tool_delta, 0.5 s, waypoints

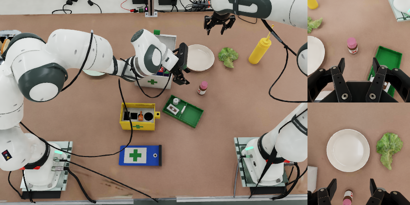R 305 804 781, 0 100 0, 100 0 2, 66. L 166 888 572, 66 75 -8, -13 1 -99, 65. Camera 1070, 0 90 44, 100 0 0

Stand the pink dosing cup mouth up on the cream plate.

R497500498501500500501 L520468565496507501501
